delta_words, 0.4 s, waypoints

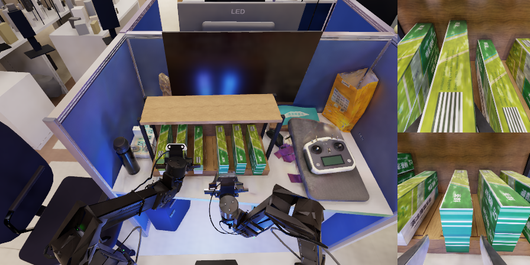R 82 734 415, -1 8 100, 100 -2 1, 58. L -98 678 476, 1 36 93, 100 2 -2, 34. Camera 849, -2 75 66, 100 3 0

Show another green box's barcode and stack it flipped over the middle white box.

R right 1 down 1 near 1 tipaway 0 open 1 L left 2 up 3 away 1 tipaway 1 ccw 1 close 34
